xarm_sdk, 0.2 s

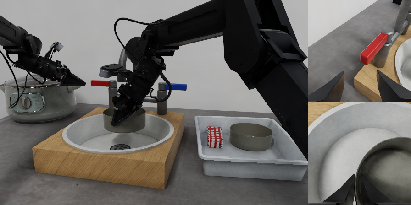R 376 128 95, 3 55 -84, 100 -7 -1, 7. L 565 309 156, 50 -74 -45, -83 -56 0, 40. Camera -215 -75 311, 95 17 -26, 18 -98 0
right.set_servo_cartesian([375.6, 128.3, 95.3, -179.4, -33.3, 85.8])
right.set_gripper_position(63)
left.set_servo_cartesian([565.4, 309.3, 156.5, -179.9, -63.5, -55.8])
left.set_gripper_position(389)

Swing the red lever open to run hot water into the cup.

right.set_servo_cartesian([376.7, 130.2, 96.4, -179.1, -34.1, 85.6])
right.set_gripper_position(0)
left.set_servo_cartesian([564.5, 309.4, 150.5, -182.6, -63.4, -53.6])
left.set_gripper_position(387)
